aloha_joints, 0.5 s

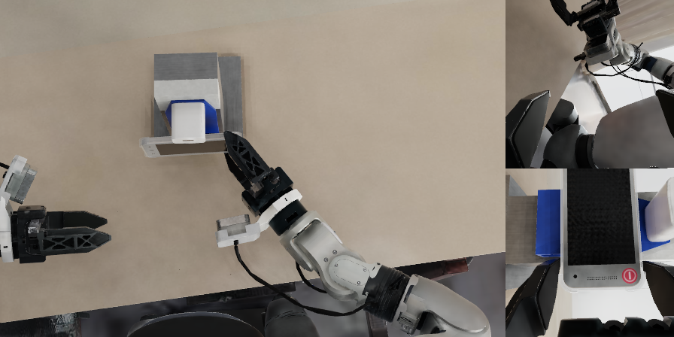R joints -28 -47 57 -20 -43 23 -15, 319 -20 109, 82 57 -2, 2 0 100, 65. L joints -28 75 -14 5 -78 71 -70, 212 140 149, 4 -97 -25, -38 -25 89, 80. Camera 81 -36 935, 24 -1 -97, -6 -100 0
[-0.497, 1.309, -0.248, 0.095, -1.358, 1.231, -1.223, 1.00, -0.497, -0.822, 1.002, -0.342, -0.752, 0.407, -0.261, 0.81]

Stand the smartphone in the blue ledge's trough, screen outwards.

[-0.496, 1.309, -0.248, 0.095, -1.358, 1.231, -1.223, 1.00, -0.497, -0.815, 1.002, -0.339, -0.759, 0.415, -0.255, 0.30]
